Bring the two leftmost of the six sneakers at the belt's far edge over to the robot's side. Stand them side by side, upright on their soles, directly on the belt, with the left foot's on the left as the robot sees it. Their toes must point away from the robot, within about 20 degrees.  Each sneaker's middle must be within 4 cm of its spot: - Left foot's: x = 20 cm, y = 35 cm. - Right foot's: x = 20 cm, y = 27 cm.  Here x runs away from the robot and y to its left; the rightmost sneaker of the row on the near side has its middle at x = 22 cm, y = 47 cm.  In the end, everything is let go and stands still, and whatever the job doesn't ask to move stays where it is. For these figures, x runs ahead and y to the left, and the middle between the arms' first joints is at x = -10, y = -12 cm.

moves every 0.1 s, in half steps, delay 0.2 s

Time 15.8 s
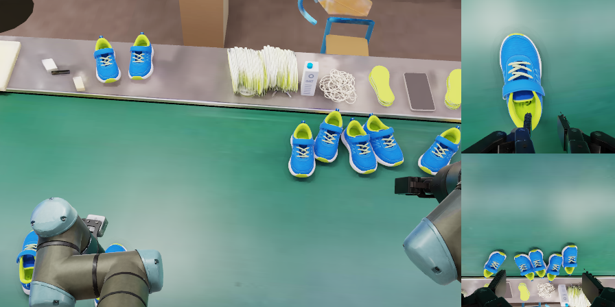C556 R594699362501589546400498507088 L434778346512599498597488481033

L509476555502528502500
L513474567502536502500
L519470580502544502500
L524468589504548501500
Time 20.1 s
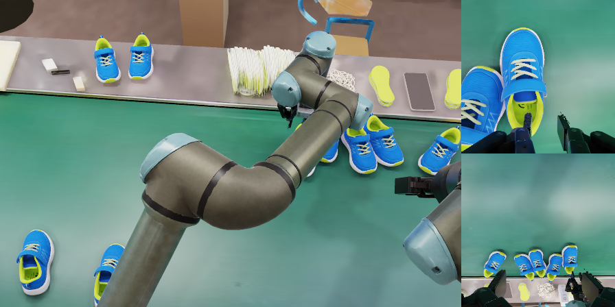C556 R594699362501589546400498507088 L551785464493600501401493512033

L498516500
L498514500
L500514498
L500518498
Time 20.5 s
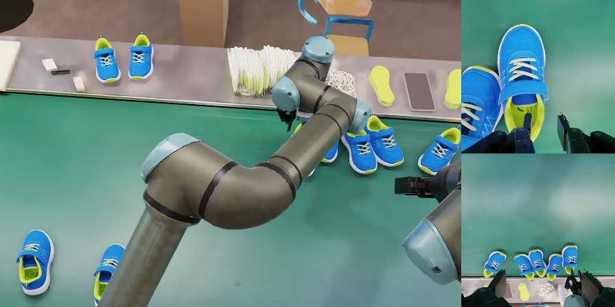C556 R594699362501589546400498507088 L551788464493600501401493512033

L500516498
L500516498
L500514498
L500514498
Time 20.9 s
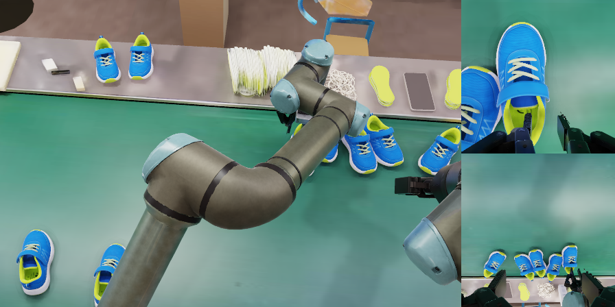C556 R594699362501589546400498507088 L551790464493600501401493512033

L500512500
L500510500
L500508500
L500506500
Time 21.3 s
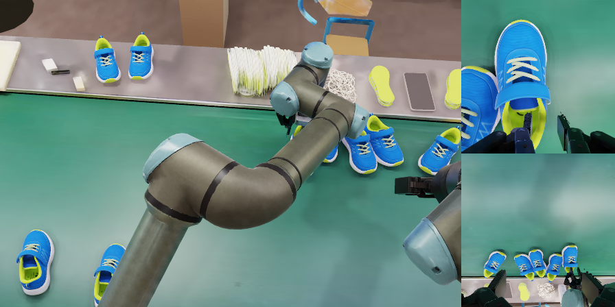C556 R594699362501589546400498507088 L551792464493600501401493512033

L500508498
L498508498
L498508498
L500506500
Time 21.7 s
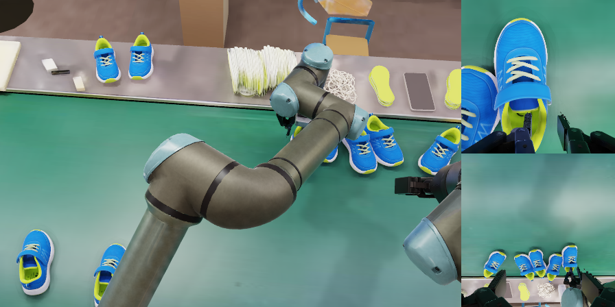C556 R594699362501589546400498507088 L551793464493600501401493512033

L500508498
L500508498
L500508498
L500506500
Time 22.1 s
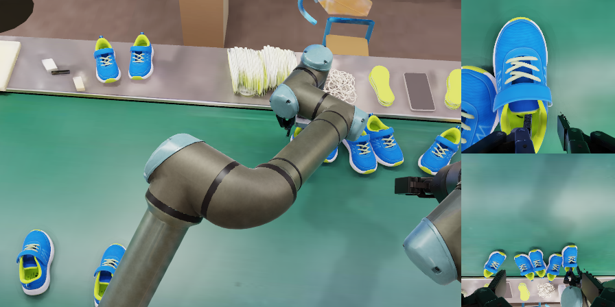C556 R594699362501589546400498507088 L551794464493600501401493512033

L500508500
L500508500
L500504500
hold
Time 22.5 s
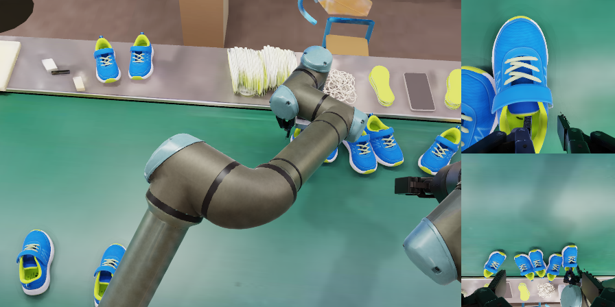C556 R594699362501589546400498507088 L551795464493600501401493512033

hold
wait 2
L500500500500502500467
L500500500500502500467
L500498500500502500468
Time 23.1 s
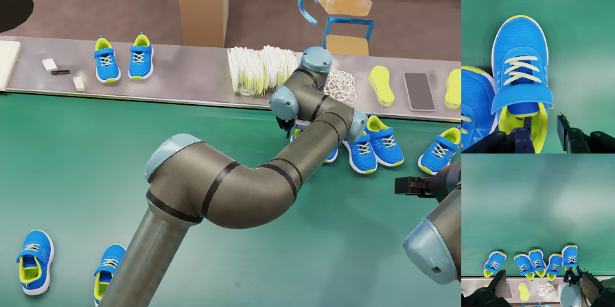C556 R594699362501589546400498507088 L551796464493600501401493512033

L500498500500500500483
L500456500500500500492
L500412500500500500492
L500376502500500500492
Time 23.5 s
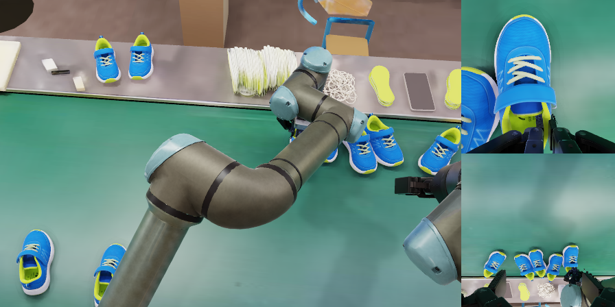C556 R594699362501589546400498507088 L551795464492600501401492513008

L500374502
L500420502
L500462500
L500496500
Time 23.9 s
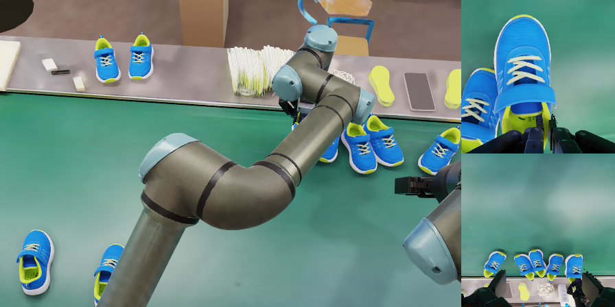C556 R594699362501589546400498507088 L551775464492600501401492513008

hold
L500494502
L500494502
L500494502
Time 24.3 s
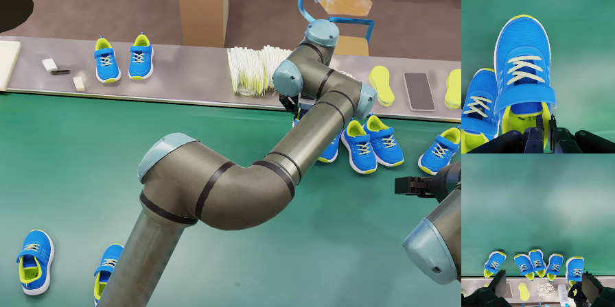C556 R594699362501589546400498507088 L551774464492600501401492513008

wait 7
L496500501500498500492
L482500501500492500492
L462500502500484500492
L438502502500474500492
L417502501502464498492
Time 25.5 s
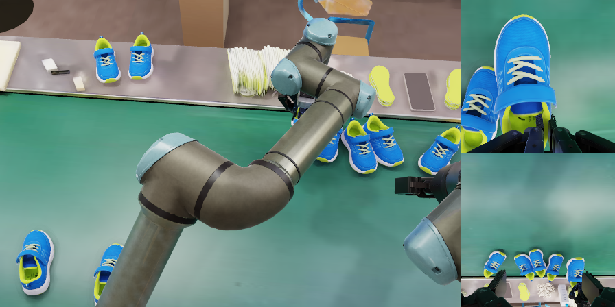C556 R594699362501589546400498507088 L548774464492600501401492509008

L396502498502456498492
L380502495502450498492
L365504489500444498492
L351504481500436498492
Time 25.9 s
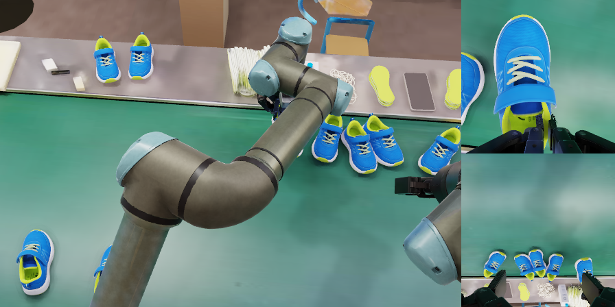C556 R594699362501589546400498507088 L530774464493600500402493484008

L339506469500430498492
L331508458502426498492
L325510444502424498492
L321512433502420498492
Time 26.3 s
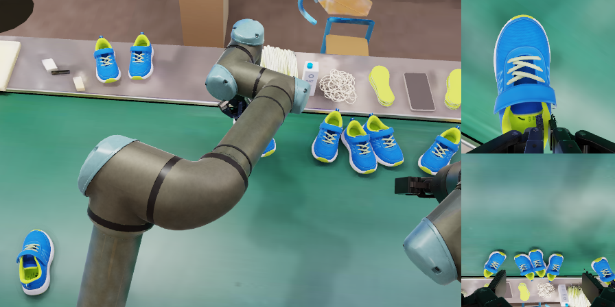C556 R594699362501589546400498507088 L502775459495600498417495445008

L321512419500416498492
L323516404500412498492
L329518389500412498492
L337520378500410500492
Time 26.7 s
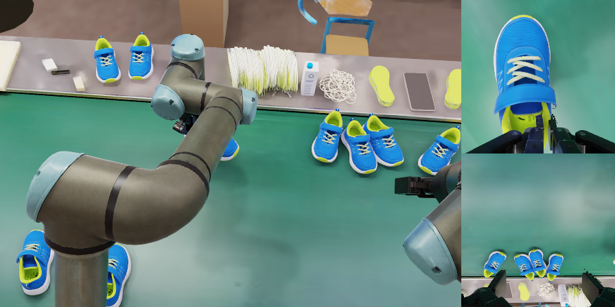C556 R594699362501589546400498507088 L470777446498600496456496410008

L347522366500410500493
L358526358500410498492
L369528350500414498492
L385530346498414498492
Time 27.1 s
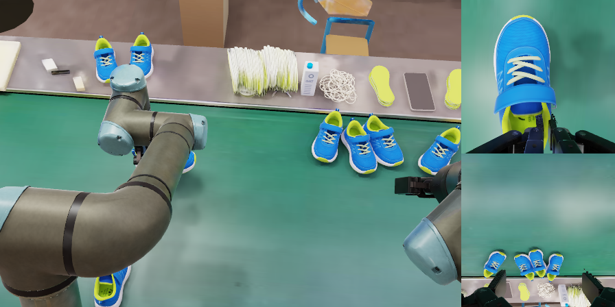C556 R594699362501589546400498507088 L441780422501600496511496401008

L400530342498416498493
L415530343498418498492
L427530345498424498493
L442532353498428498492
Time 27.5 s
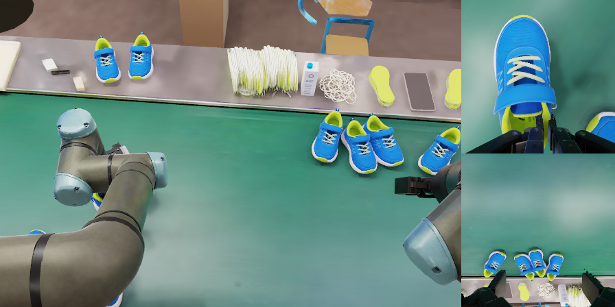C556 R594699362501589546400498507088 L422785394504600496560495420008

L454532359500432498492
L465530370500438498492
L475526382498444498493
L484524397498452498493
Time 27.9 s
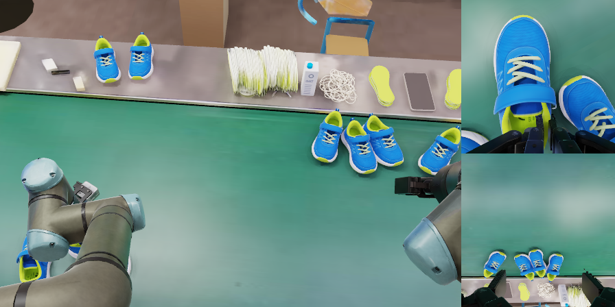C556 R594699362501589546400498507088 L412791368506600498588494453008

L490522412498458498492
L493518428500468498492
L498514448498476498493
L499508468500486500492
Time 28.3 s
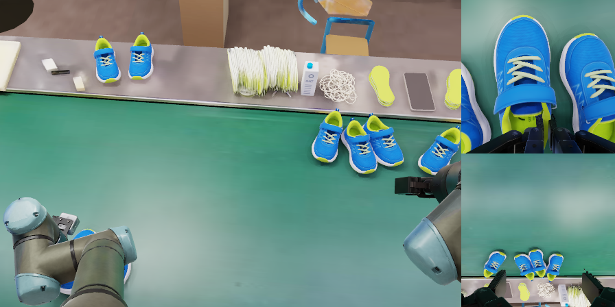C556 R594699362501589546400498507088 L410794352507600499597492479008

L500506486498492500493
L499502496
hold
hold
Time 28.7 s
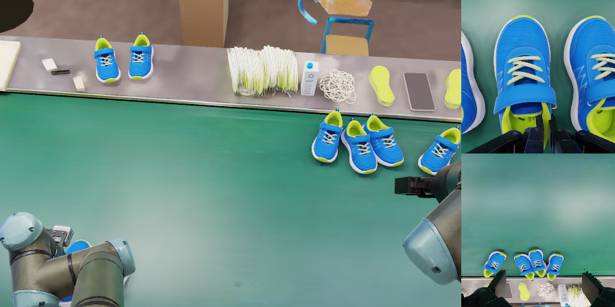C556 R594699362501589546400498507088 L410795348508600499599492485008

hold
L500502500500502500525
L500502500500502500525
L500500500500500500525
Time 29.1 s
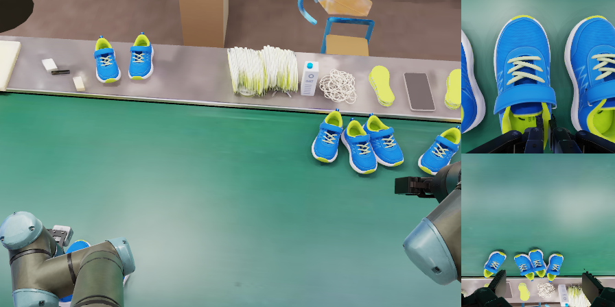C556 R594699362501589546400498507088 L410795348508600499599492485008

L502500498500500500515
L502450498
L502402498
L500364502
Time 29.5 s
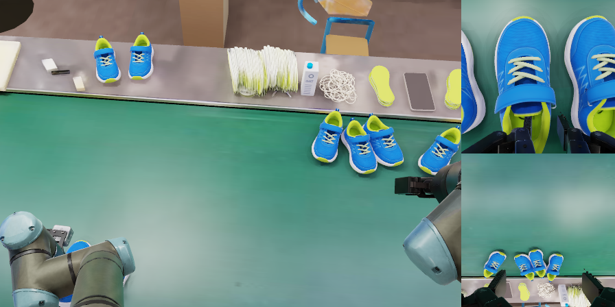C556 R594699362501589546400498507088 L410794348508600498598492485033

L500366500
L500414500
L500462500
hold
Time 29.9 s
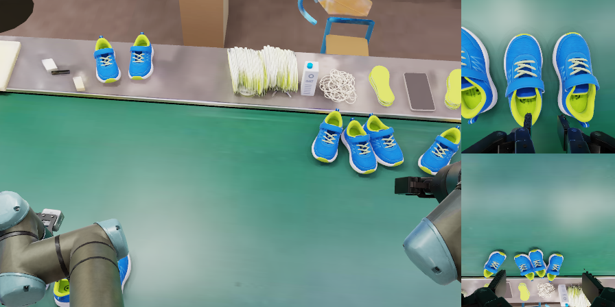C556 R594699362501589546400498507088 L410770348508600499598492484033

hold
hold
hold
hold
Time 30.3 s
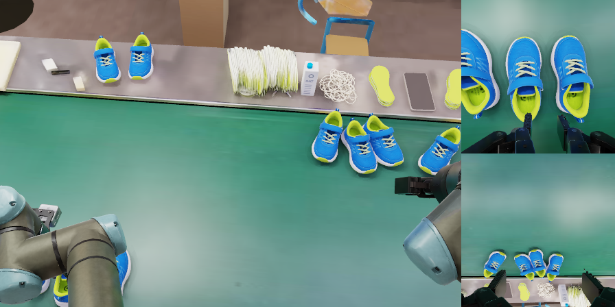C556 R594699362501589546400498507088 L410770348508600499598492484033

hold
hold
hold
hold
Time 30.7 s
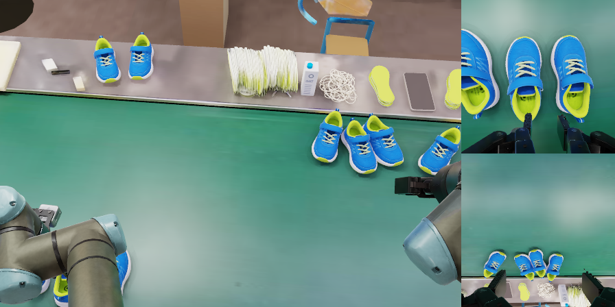C556 R594699362501589546400498507088 L410770348508600499598492484033

hold
hold
hold
hold
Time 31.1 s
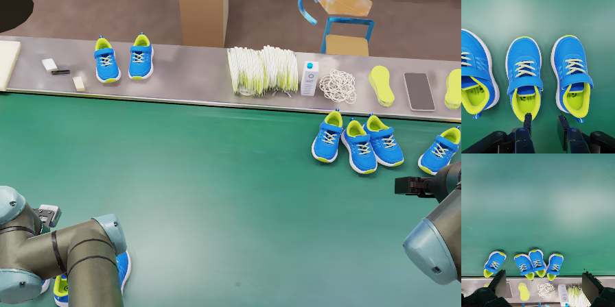C556 R594699362501589546400498507088 L410771348508600499598492484033

done
